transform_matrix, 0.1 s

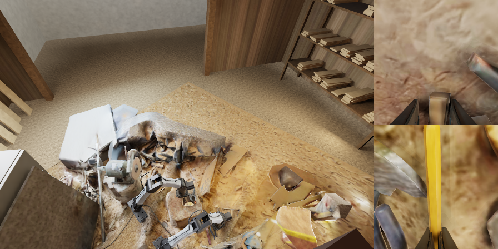R 450 -314 -133, -2 1 -100, 96 -27 -2, 7. L 355 38 15, -1 1 -100, 82 -58 -2, 27. Camera -72 -522 1662, 45 53 -72, 76 -65 0
right matrix: 0.268 0.963 -0.021 0.450 0.963 -0.268 0.014 -0.314 0.008 -0.024 -1.000 -0.133; gripper: 0.007
left matrix: 0.576 0.817 -0.012 0.355 0.817 -0.576 0.012 0.038 0.003 -0.017 -1.000 0.015; gripper: 0.027

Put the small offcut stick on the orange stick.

right matrix: 0.268 0.963 -0.010 0.453 0.963 -0.268 0.002 -0.316 -0.001 -0.010 -1.000 -0.137; gripper: 0.020
left matrix: 0.597 0.802 -0.001 0.356 0.802 -0.597 0.014 0.036 0.010 -0.009 -1.000 0.014; gripper: 0.022
